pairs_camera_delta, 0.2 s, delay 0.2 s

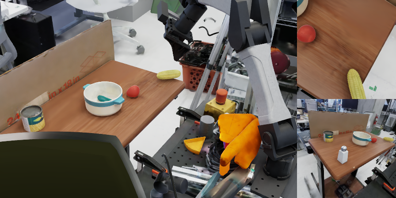R 99 -160 1250, -52 63 57, 0 -67 74, 59. Camera 687, 0 -83 -56

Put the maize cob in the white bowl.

position x=+33 y=+12 z=+33 rotation rx=-0.8 ry=-5.7 rz=-5.0 grip=-1
